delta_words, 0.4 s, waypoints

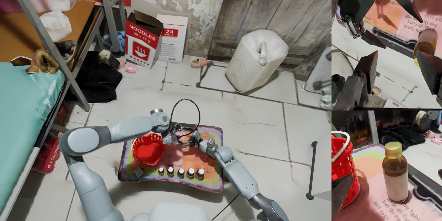R 113 1174 499, -78 29 55, 59 6 80, 101. L 92 1081 472, 36 90 26, -91 40 -13, 47. Camera 1304, 2 87 49, 100 -2 0

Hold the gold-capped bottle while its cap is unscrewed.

R left 8 down 14 away 7 tipaway 1 ccw 2 tipright 4 L open 1
